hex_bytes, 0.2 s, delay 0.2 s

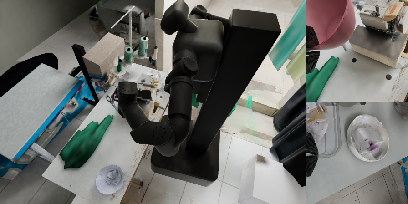R 178 1125 1132, -55 79 26, 63 19 75, 2. L -177 846 638, -22 89 41, 1 42 -91, 4. Camera 1197, 0 80 60, 100 0 0

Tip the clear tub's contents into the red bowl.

A4E78479B78D83D879FFF800800800800800800FFF
